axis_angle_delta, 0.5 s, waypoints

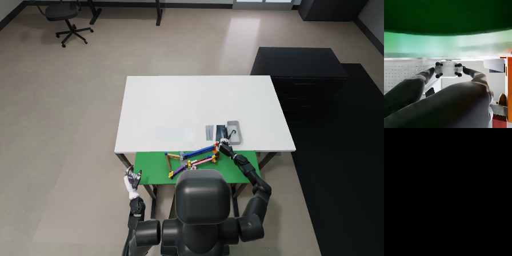R 597 -234 20, 93 -13 -35, 14 99 1, 45, tips 2 84 169, 2 146 186, -10 96 122, -27 101 119, -48 106 117. L 360 342 168, 77 -49 41, 55 83 -3, 54, tips -5 91 166, -4 160 173, 7 110 114, 24 113 115, 42 111 114. Camera -88 40 1249, 56 -3 -83, -4 -100 1

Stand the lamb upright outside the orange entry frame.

right position: -1.7 -0.7 1.1; rotation: -0.70 -0.43 -0.58 0.8; gripper: 0.0; thumb: 0.0 0.0 0.0; index: 0.0 -0.1 0.0
left position: 0.0 0.0 0.0; rotation: 0.51 0.86 -0.01 0.3; gripper: 5.7; thumb: 0.0 0.0 0.0; index: 0.0 -0.1 0.0
